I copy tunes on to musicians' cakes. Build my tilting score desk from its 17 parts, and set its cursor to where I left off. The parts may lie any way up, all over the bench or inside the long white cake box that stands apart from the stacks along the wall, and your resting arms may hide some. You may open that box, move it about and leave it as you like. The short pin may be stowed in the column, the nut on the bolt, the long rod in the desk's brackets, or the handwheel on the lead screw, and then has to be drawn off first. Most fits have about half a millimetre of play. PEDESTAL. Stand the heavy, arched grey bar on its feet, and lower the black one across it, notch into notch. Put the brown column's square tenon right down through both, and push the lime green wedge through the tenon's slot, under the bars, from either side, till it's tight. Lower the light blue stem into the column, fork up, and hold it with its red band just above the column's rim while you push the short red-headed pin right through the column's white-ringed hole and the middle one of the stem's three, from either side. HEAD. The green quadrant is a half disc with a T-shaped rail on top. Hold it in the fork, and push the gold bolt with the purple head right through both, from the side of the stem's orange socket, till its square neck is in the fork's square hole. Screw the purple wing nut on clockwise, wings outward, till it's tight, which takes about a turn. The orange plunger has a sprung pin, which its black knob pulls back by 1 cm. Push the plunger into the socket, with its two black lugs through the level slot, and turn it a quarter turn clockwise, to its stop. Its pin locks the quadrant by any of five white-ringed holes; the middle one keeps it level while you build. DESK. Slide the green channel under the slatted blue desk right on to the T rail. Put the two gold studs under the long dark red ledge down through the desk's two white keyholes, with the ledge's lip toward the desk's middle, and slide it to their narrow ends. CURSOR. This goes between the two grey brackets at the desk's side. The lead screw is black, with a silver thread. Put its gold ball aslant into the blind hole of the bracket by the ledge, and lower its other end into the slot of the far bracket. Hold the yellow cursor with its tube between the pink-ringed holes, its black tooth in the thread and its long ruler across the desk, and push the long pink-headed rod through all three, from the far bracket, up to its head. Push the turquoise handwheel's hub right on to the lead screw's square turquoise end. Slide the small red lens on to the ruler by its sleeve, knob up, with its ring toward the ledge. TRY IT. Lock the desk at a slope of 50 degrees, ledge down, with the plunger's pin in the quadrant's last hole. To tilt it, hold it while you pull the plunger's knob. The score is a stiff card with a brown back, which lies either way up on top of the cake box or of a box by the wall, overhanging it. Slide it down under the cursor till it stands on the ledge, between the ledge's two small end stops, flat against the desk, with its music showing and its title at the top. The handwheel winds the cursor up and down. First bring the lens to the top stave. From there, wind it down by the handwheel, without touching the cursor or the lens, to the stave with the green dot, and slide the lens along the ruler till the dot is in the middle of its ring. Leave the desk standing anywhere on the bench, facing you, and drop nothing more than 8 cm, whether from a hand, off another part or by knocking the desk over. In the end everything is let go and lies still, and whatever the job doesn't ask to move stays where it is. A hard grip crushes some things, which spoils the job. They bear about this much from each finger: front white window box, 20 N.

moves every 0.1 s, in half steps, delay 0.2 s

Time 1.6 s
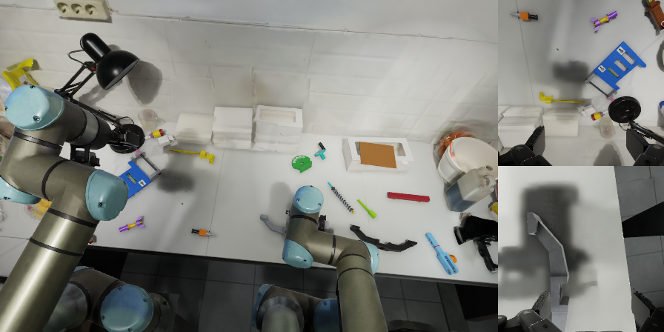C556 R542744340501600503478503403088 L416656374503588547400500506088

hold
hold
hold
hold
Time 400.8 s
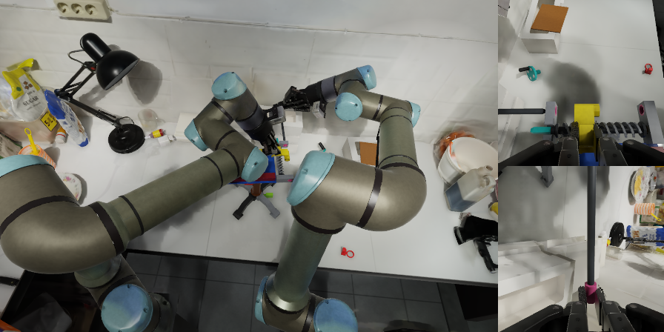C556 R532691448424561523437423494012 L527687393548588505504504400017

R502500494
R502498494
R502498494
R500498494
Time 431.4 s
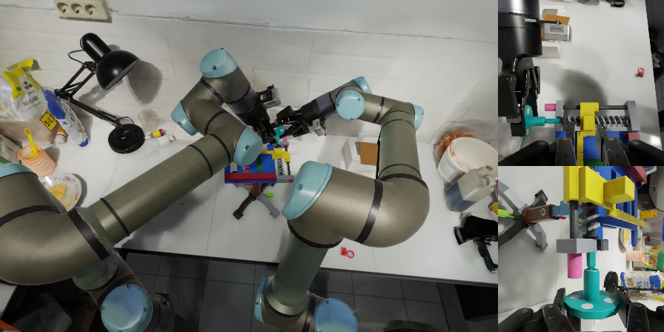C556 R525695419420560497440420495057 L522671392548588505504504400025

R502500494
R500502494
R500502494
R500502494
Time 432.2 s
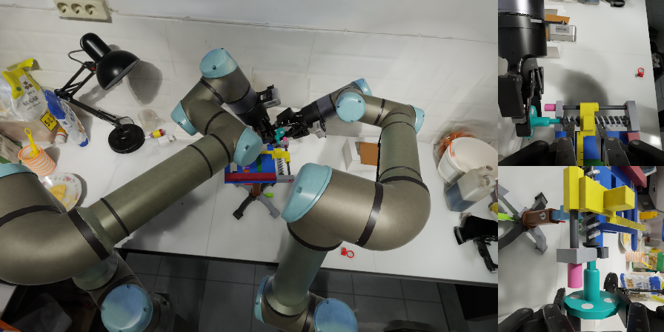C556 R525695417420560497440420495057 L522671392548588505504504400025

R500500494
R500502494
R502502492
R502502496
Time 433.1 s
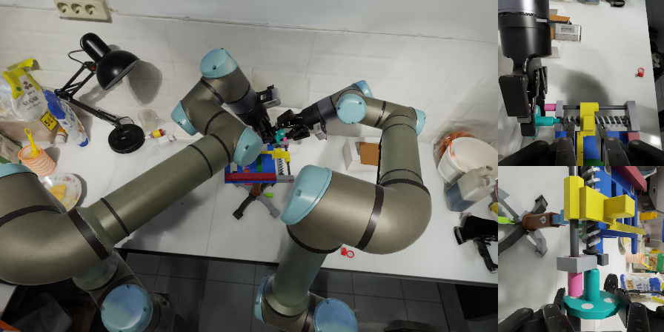C556 R525695415420560497440420495057 L522671392548588505504504400025

R502502494
R502502494
R502500494
R500500494
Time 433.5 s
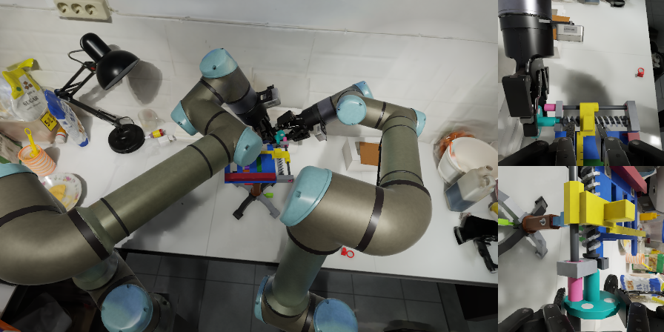C556 R525695414420560497440420495057 L522671392548588505504504400025

R500500494
R500500494
R500500494
R502500496
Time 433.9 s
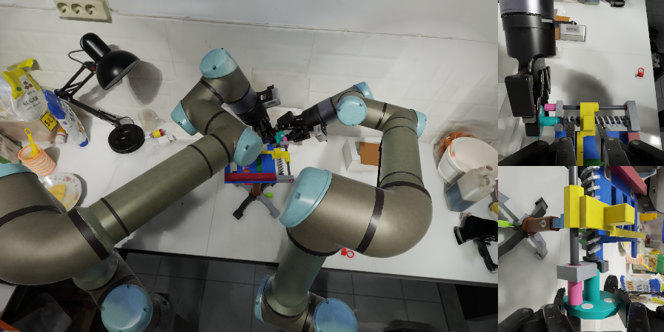C556 R525695413420560497440420495057 L522671392548588505504504400025

R502502496
R502502494
R500502494
R500500494
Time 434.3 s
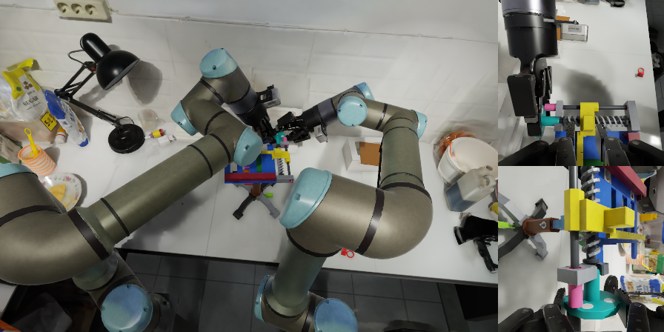C556 R525695412420560497440420495057 L522671392548588505504504400025

hold
hold
hold
hold
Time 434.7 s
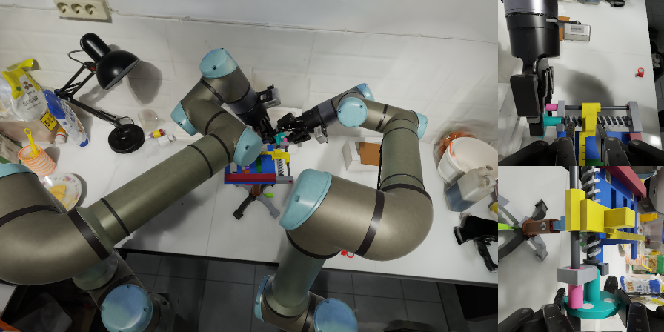C556 R525695412420560497440420495057 L522671392548588505504504400025

R500502500500500500514
R500500500500500500510
R500500500500500500510
R500500500500500500506
hold
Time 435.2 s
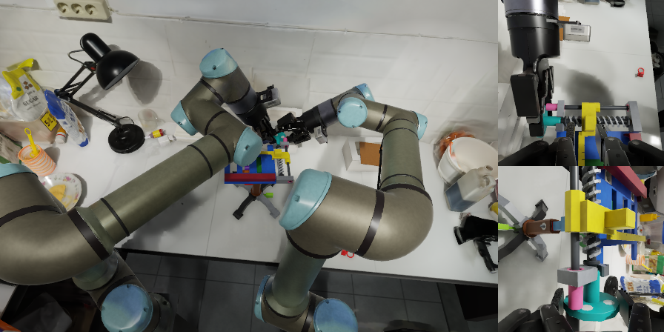C556 R525695412420560497440420495068 L522671392548588505504504400025

R500498500
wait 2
R506494500
R512490501
R524482503
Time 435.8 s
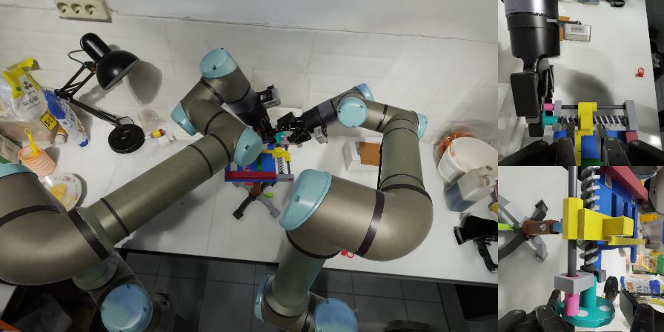C556 R525695412420560497440420495066 L522671392548588505504504400025

R532478502
R540472502
R544470502
R528456501
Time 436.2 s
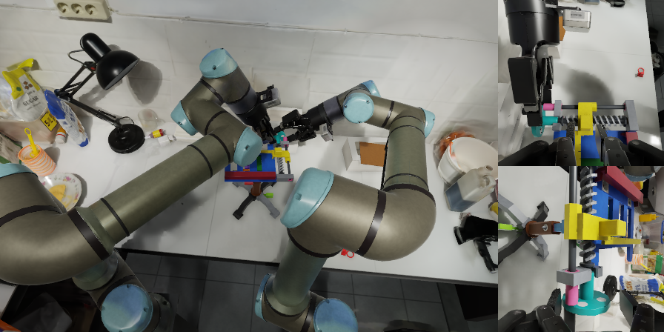C556 R530691412420560497440420494066 L522671392548588505504504400025

R512444499
R500432500
R500430500
R500456500
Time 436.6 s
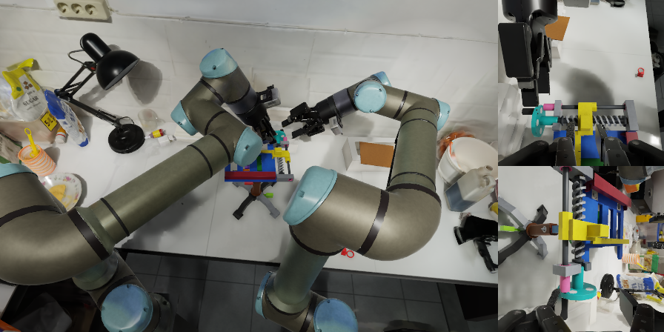C556 R534681412420560497440420495066 L522671392548588505504504400025

R500482500
hold
hold
R502504496502498500500
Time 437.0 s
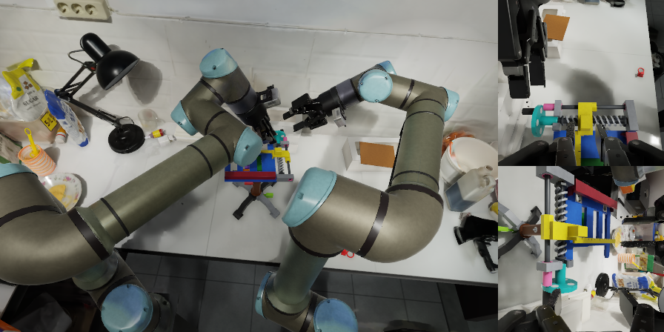C556 R534675412420560497440420495066 L522671392548588505504504400025

R511514485508494496500
R525530471515488489500
R538546454523482483500
R547560440529476477500
R556572425533472472500
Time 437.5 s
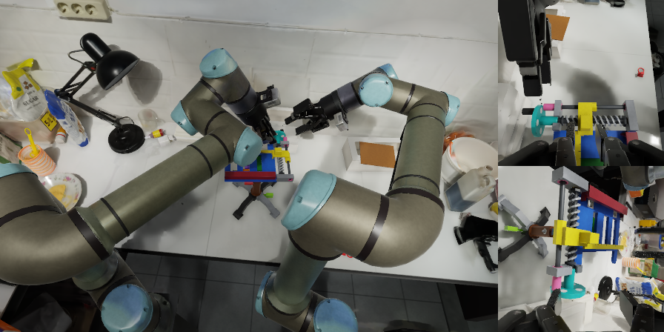C556 R538680408424565497436425484066 L522671392548588505504504400025

R566582415536468468500
R571592404536462464500
R575600398536458460500
R577604392532454458500
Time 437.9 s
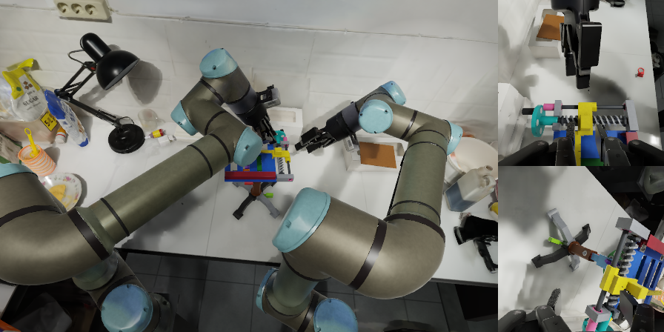C556 R549695393439579499430445455066 L522671392548588505504504400025

R579606388530454456500
R576604384524454455500
R572602384520454455500
R566594387514456457500
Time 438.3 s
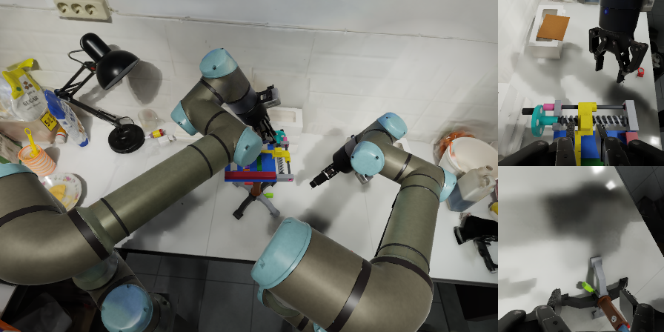C556 R564715372463593501436475427066 L522671392548588505504504400025

R559588391510458459500
R553580397504462462500
R545570406500466464500
R536558418499472470500
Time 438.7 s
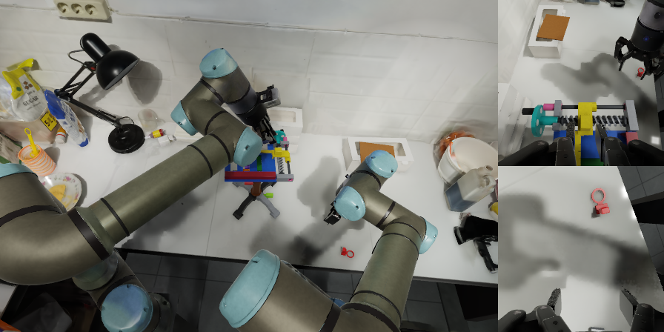C556 R575731352489599501455496411066 L522671392548588505504504400025

R527546431497476476500
R519534449497482482500
R510520469498490490500
R503510486
